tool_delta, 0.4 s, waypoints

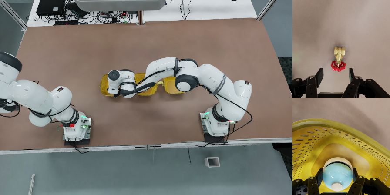R -265 1179 559, -17 96 21, -79 0 -61, 65. L -794 1095 434, 34 91 22, -54 0 84, 60. Camera 1197, -1 93 37, 100 1 0

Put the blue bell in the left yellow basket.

R497502502501499500460 L500500500500500500499
